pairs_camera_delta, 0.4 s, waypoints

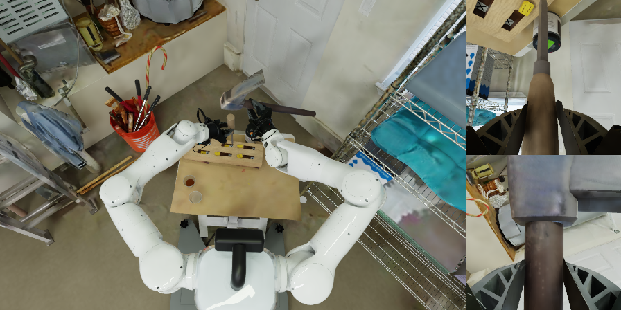R 71 -213 1042, -42 -82 38, 33 -53 -78, 32. L -7 -124 1159, 71 -19 68, -57 -73 39, 30. Camera 1220, 2 -45 -89

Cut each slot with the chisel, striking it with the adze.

R: position x=-1 y=-1 z=-1 rotation rx=-0.1 ry=-0.1 rz=+0.0 grip=-32 | L: position x=+1 y=-1 z=+0 rotation rx=+0.0 ry=+0.1 rz=-0.1 grip=-30
